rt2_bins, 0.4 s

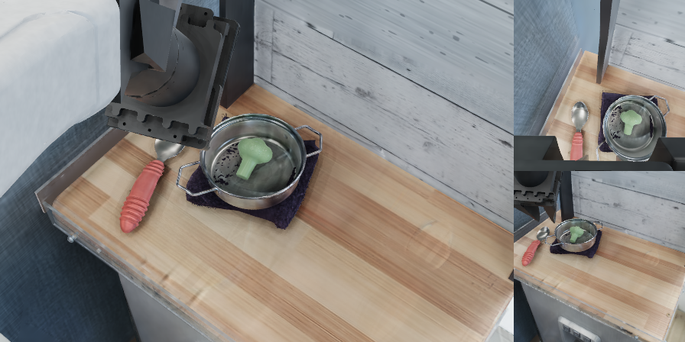R 278 131 95, 54 20 -82, 35 -94 0, 31. Camera 9 -160 588, 46 36 -81, 62 -79 0

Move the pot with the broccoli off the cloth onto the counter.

0 130 125 123 127 129 129 146
